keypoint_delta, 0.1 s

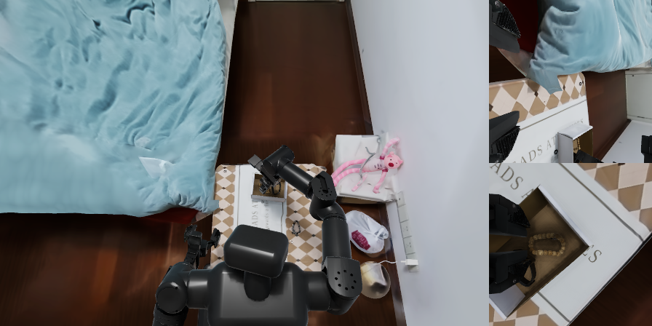R 105 1366 473, -1 100 5, 74 -3 67, 21. L -192 1298 265, 14 58 80, 98 0 -17, 82. Camera 1445, -1 91 41, 100 1 0

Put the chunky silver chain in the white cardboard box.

R519472479493501498503501499
